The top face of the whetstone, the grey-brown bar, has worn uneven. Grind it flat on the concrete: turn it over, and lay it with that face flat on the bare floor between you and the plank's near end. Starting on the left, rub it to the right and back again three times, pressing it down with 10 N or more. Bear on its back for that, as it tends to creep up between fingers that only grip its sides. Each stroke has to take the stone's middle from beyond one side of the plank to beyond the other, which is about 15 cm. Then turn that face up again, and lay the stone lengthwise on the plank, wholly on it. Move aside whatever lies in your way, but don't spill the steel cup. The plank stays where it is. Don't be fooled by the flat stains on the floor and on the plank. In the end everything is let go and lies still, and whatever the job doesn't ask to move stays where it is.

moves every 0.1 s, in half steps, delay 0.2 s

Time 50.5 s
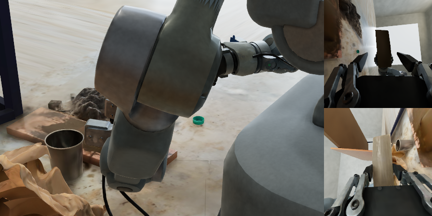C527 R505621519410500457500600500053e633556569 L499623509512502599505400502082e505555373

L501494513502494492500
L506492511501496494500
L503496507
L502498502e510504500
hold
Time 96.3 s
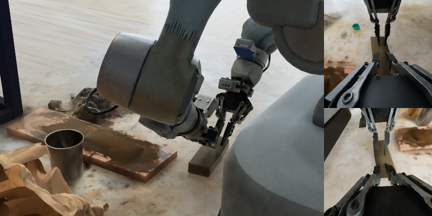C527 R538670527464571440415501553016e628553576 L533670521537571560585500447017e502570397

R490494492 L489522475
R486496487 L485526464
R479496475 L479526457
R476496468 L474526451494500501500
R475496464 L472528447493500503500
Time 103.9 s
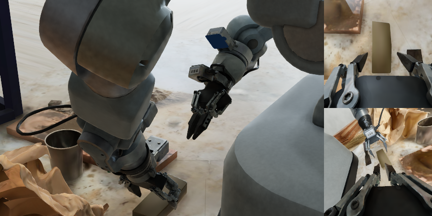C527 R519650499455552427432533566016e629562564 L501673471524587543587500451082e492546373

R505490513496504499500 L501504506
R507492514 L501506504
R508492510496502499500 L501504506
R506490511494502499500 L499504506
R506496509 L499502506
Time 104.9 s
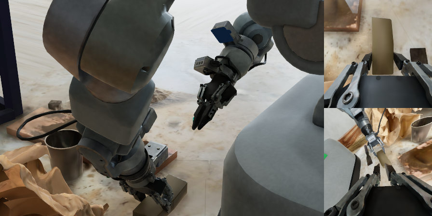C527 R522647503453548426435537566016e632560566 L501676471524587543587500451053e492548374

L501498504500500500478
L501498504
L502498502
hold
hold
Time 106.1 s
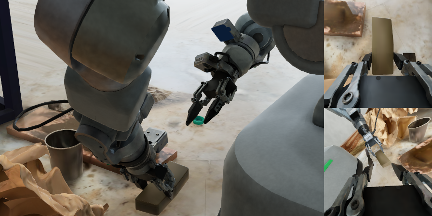C527 R521644505450543425441546566069e633559565 L502665474529584546589493456053e491544372

R494488517481512492500 L504466529506480471490
R495490522479514491500 L499468535509478469490
R493490521479516491500 L494470536508478471490
R496490520479516491500 L499472533507478469490
R496488520479514491500 L499472535507478469490
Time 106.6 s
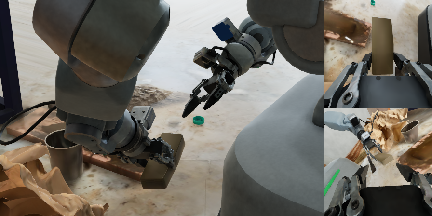C527 R519640509443533424451561563082e634560564 L504656482539572557592474470053e492544371

R495490522479514491500 L499472535507476469490
R495490522481516492500 L499472535507476469490
R496490520481516492500 L501472533509478469490
R496488518479514491500 L501472533509478467490
R496488520479514491500 L501472533507478467490
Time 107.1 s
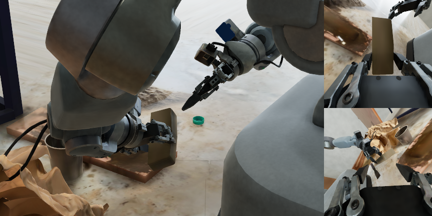C527 R518636514435523427464575556082e635560561 L505648491545556570585449486053e495548373

R496488520479516491500 L501472533507478469490
R496488520479516491500 L501470535509476469490
R496490518479514493500 L503470535509478467490
R496490520479514493500 L503470533507478467490
R496490520479514491500 L501468533507478467490e538526506
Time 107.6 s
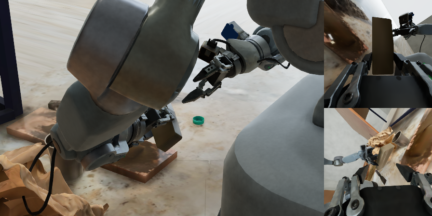C527 R516631519427514433476587544082e638560558 L505640500543537582568427497053e500554375

R496488520479514491500 L501468533509478467490e542526505
R494488519479516491500 L503466535509476467490
R494488519479516491500 L501468535509476467490
R497486516479514491500 L503468533509478467490
R494486517479514493500 L503468535509478467490
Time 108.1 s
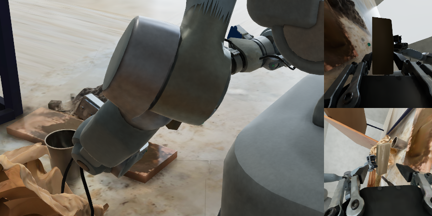C527 R515627524419507441488595528082e640561555 L506633509533520592543410504053e509559376

R494486517479514493500 L503468533509478467490
R495488515481514492500 L504468531508480471490
R495490513485512493500 L504472528507484475490
R496490507487508495500 L501474523507486479490
R497494503492504498500 L501482515504492489490
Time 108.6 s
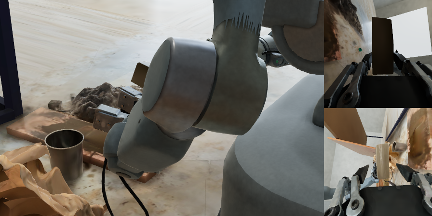C527 R513624528413503451496599511082e643560552 L507626517519507598517402504053e518564378

R497496503494504499500 L500484510504494491490
R497496505493506496500e501492513 L497482512504492491490
R499496506493506496500e503490517 L501482515506492489490
R500498500495502497500 L501482513506492489490
R498498502494502499500 L499484512504494489490
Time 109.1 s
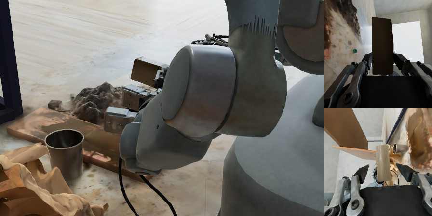C527 R513622531411501455499600504082e645559551 L507623520512503599507400502053e523565379

R498496502494504499500 L500484510504494491490
L498484508504496493490
Re499494512 L499490504
Re497494514 L498492502
L498492502
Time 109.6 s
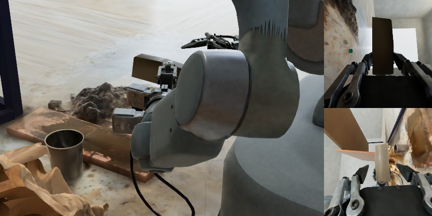C527 R513621531409500458500600500082e645558552 L507622522508501600500400501053e526566380

L498492502
L498492502
L498494502
L500496502
hold
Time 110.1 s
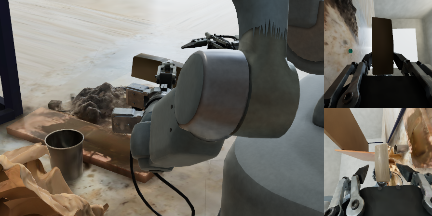C527 R513621531410500457500600500082e645558553 L507621522508500600500400500053e526566380

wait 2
R487500495
R474502488
R461500481
R459500479
R463500482e478514506
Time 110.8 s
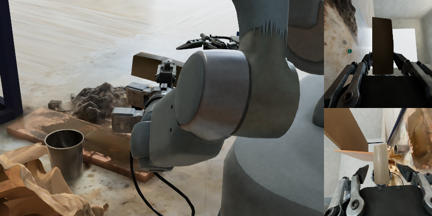C527 R508622529410500457500600501082e643560553 L507621522508500600500400500053e526566380

R480500490498498498500e485504513
R483500492
R483500492
R482498490
R486500491
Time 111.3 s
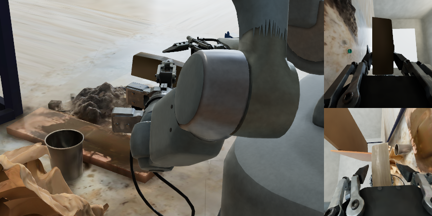C527 R501622526410501457501600500082e639563553 L507621522508500600500400500053e526566380

R487500493
R489502496e490502510
R489502496e489502512
R491504496
R495504497500500500460
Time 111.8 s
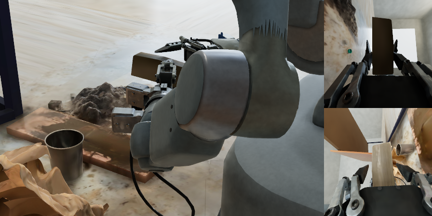C527 R498621524410501457501600500082e637564553 L507621522508500600500400500053e526566380

R498502500500500500460
R502502502500500500460
R502504502500500500477
R502504502500500500477
R502504502500500498477
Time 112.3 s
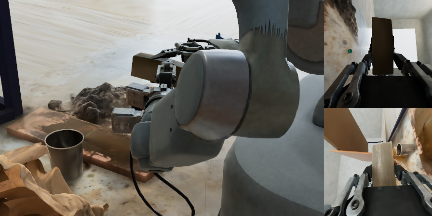C527 R497621523410500456500600500054e636565553 L507621522508500600500400500053e526566380

R502504502
R502502502
hold
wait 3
L500498500500500500530
L500498500500500500530
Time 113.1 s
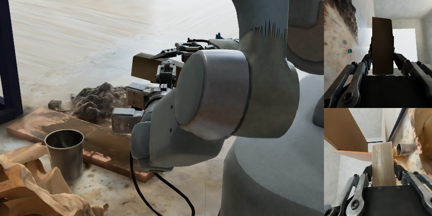C527 R497621523410501456501600500054e636565554 L507621522508500600500400500053e526566380

L500500500500500500524
R498494500 L497510497498498502508
R496492499 L499512496
R497492497 L501510496
R497492497 L503508497
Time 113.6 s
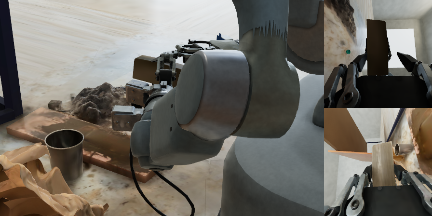C527 R497623524410502457502600500054e636564554 L507620523508499600500400499082e526566379

R498494498 L500504498
R507498516504500501490 L499504475
R517504534507500497490 L496502450
R508516530514500491490 L494502433
R493522513521500486490 L493500429
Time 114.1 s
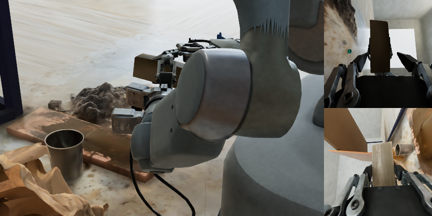C527 R499623527410503457502600502054e636564555 L507621518508500600500400500082e526564377

R488516499519498488490 L493500435
R484518499521498486490 L491502435
R480524498526498483490 L490500430
R482510498519500490490 L491502447
R480510496519500490490 L491502447
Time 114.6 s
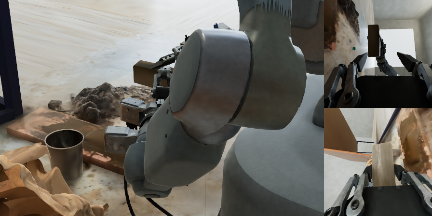C527 R496630529412525459517596523054e637561558 L505620500508499600500400499082e524556369

R480524498526498485490 L489500438
R483512494519498490490 L489506447e502480482
R481512494519500490490 L491504447e503480484
R481524494524500485490 L489500436
R481512492517498489490 L491504445
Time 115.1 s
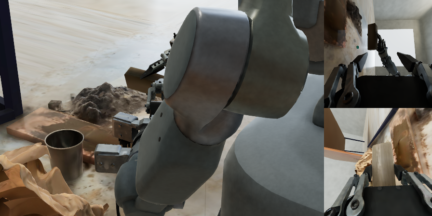C527 R492637529417544466529586542054e635563558 L502620486508499600500400499082e523550363

R477512495519498490490 L497504477
R476528497528498483490
R473528492530498482490
R471524490530498482490
R471524492531498480490
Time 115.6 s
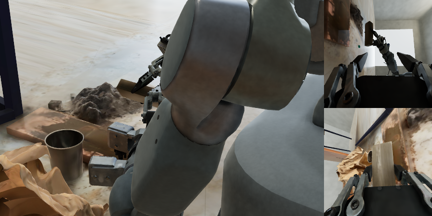C527 R487643529424561476539571558054e629567557 L502621481508500600500400500082e523547361

R471526492529498480490
R471526494530498482490
R472530496530498482490
R475534495531498480490
R474534497531498480490
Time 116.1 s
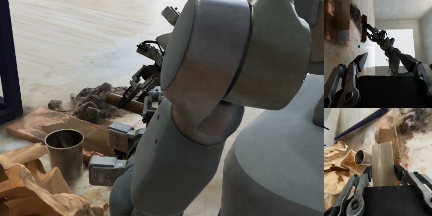C527 R480650528437578495549544575054e615574551 L501621481508500600500400500082e523547361

R474536497531500478490
R476540499531500478490
R478548497528498482490
R484554501526498483490e424504490
R493548505521500486490e434498500
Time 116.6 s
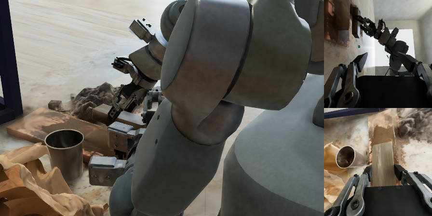C527 R473659527451586517553514584054e597580544 L501621481507500600500400500082e523547361

R494538507514498493490
R499532506507500495490
R503528507505500497490
R501522504e481496510
R501518506505500497490e481494514
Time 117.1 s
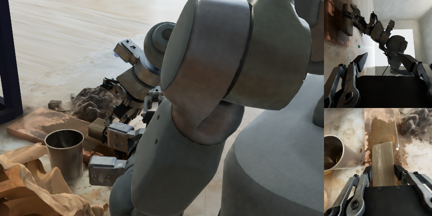C527 R472668527457587525553503585054e586580542 L501621481507500600500400500082e523547361

R500516508
R501516506
R503518503
R503514505
R501506504502500498523e488496508
